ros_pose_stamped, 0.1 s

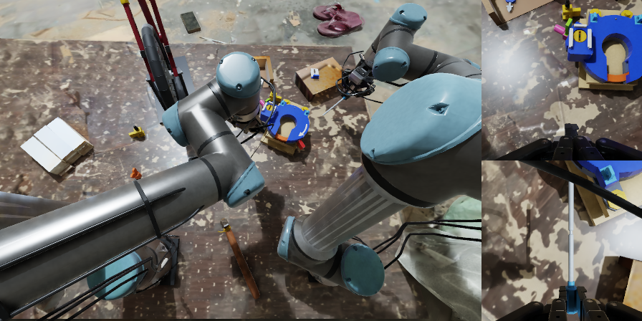R 605 -435 140, 2 -1 -100, 78 63 1, 15. L 402 -23 219, 20 -10 -97, -41 -91 1, 0. Camera 82 12 780, 36 -3 -93, -1 -100 2
right_pose: {position: {x: 0.6048, y: -0.4348, z: 0.1401}, orientation: {x: 0.429, y: 0.903, z: 0.001, w: 0.009}}
right_gripper: {position: 0.0145}
left_pose: {position: {x: 0.4018, y: -0.0233, z: 0.2190}, orientation: {x: 0.972, y: -0.205, z: 0.110, w: 0.027}}
left_gripper: {position: 0.0000}

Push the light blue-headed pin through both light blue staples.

right_pose: {position: {x: 0.5580, y: -0.4275, z: 0.1430}, orientation: {x: 0.595, y: 0.804, z: 0.002, w: 0.006}}
right_gripper: {position: 0.0000}
left_pose: {position: {x: 0.4015, y: -0.0232, z: 0.2189}, orientation: {x: 0.972, y: -0.205, z: 0.110, w: 0.027}}
left_gripper: {position: 0.0002}
